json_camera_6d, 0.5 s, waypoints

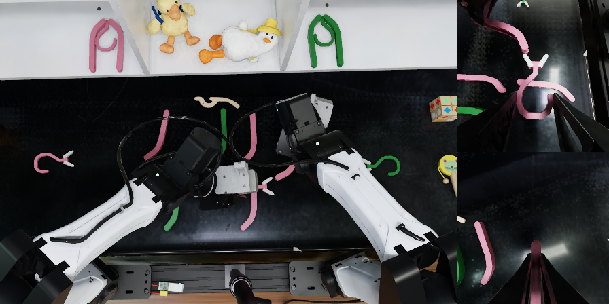R 161 -29 846, 11 -16 98, 95 29 -6, 11. L 25 74 812, 68 16 71, 5 97 -26, 46. Camera 891, 1 -24 -97
{"right": {"position": [0.161, -0.029, 0.846], "rotation": [0.277, -0.942, -0.188, 0.954, 0.293, -0.063], "gripper": 0.011}, "left": {"position": [0.025, 0.074, 0.812], "rotation": [0.727, -0.210, -0.654, 0.047, 0.965, -0.257], "gripper": 0.046}}

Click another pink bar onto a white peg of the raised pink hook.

{"right": {"position": [0.155, -0.035, 0.846], "rotation": [0.269, -0.945, -0.187, 0.958, 0.283, -0.052], "gripper": 0.000}, "left": {"position": [0.025, 0.074, 0.813], "rotation": [0.722, -0.213, -0.658, 0.051, 0.965, -0.256], "gripper": 0.000}}
